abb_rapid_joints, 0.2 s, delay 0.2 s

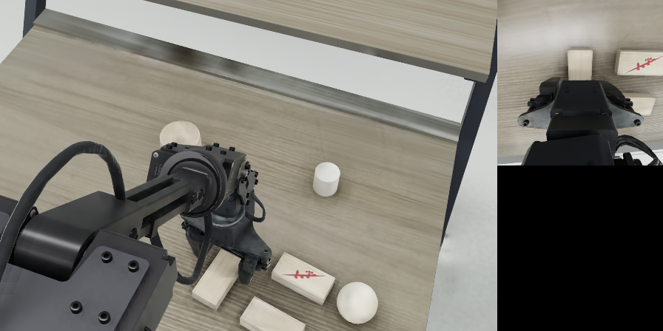R joints 3 4 38 0 47 10, 253 16 29, 0 1 -100, -12 -99 -1, 48. Camera -20 -124 593, 56 23 -80, 38 -92 0
MoveAbsJ [2.7,4.0,38.2,-0.4,47.0,10.3], vmax, fine, tool0;
g_MoveTo 48.3;

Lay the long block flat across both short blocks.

MoveAbsJ [2.8,6.8,38.4,-0.7,44.9,10.5], vmax, fine, tool0;
g_MoveTo 48.2;
